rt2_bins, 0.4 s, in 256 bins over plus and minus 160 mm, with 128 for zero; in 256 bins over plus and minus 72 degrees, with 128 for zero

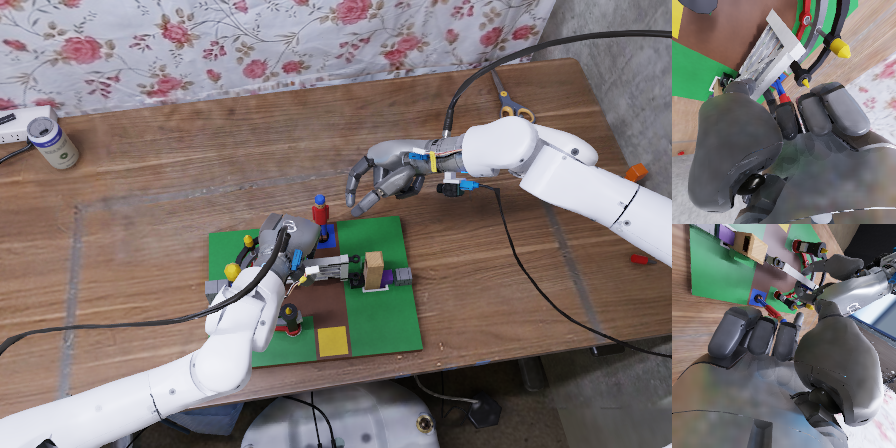R 526 -65 263, -50 58 -64, -82 -8 56, 24, tips -67 -148 224, -63 -180 226, -24 -140 128, -9 -151 127, 10 -155 115. L 487 18 144, -1 0 -100, 100 -6 -1, 11, tips -62 162 205, -62 182 206, -31 151 116, -11 156 108, 6 158 101. Camera 112 38 1037, 45 -8 -89, -17 -98 0

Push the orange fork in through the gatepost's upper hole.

0 128 128 128 128 128 128 183 128 128 128 128 128 128 128 128 128 128 128 128 128 128 128 128 127 123 129 127 127 255 128 128 128 128 128 128 128 128 128 128 128 128 128 128 128
